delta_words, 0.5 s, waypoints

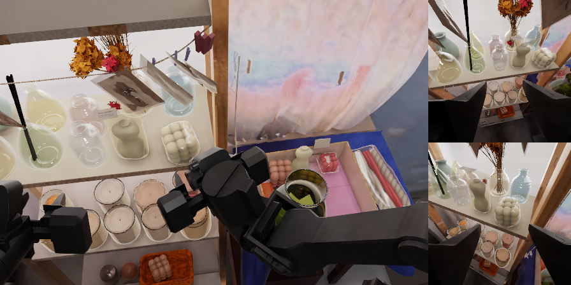R -39 557 332, -47 41 78, 85 -1 52, 69. L -264 500 246, 3 51 86, 100 0 -4, 52. Camera 649, -1 82 57, 100 2 0

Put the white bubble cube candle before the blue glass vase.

R right 8 up 14 near 20 tipnear 4 ccw 2 tipright 2 open 1 L right 0 tipaway 0 close 1
